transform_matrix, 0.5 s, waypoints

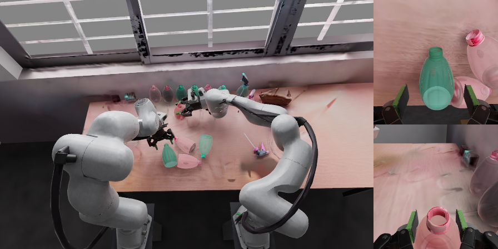R 633 82 95, 0 93 -36, 100 2 3, 63. L 383 150 92, -24 -22 -95, 28 -95 15, 87. Camera -107 8 1219, 49 1 -87, -1 -100 -2
right matrix: -0.036 0.999 -0.005 0.633 0.363 0.017 0.932 0.082 0.931 0.032 -0.363 0.095; gripper: 0.063
left matrix: 0.930 0.280 -0.238 0.383 0.229 -0.948 -0.222 0.150 -0.287 0.152 -0.946 0.092; gripper: 0.087

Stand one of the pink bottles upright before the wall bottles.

right matrix: -0.044 0.999 -0.001 0.635 0.374 0.017 0.927 0.079 0.927 0.040 -0.374 0.086; gripper: 0.088
left matrix: 0.938 0.269 -0.219 0.374 0.223 -0.951 -0.214 0.142 -0.265 0.151 -0.952 0.056
